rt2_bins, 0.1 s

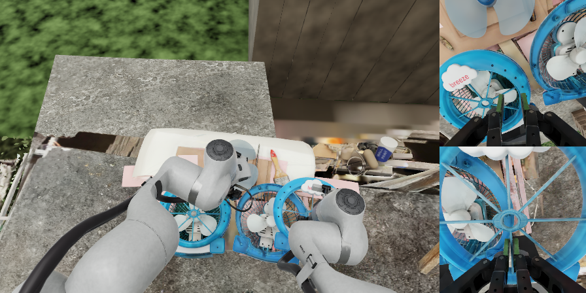R 329 -269 217, 5 -1 -100, -15 -99 0, 5. L 417 46 259, 2 -2 -100, -42 -91 1, 26. Camera 76 32 1209, 49 3 -87, 6 -100 0

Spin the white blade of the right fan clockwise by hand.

0 127 138 128 127 127 128 255 127 138 129 127 127 130 178
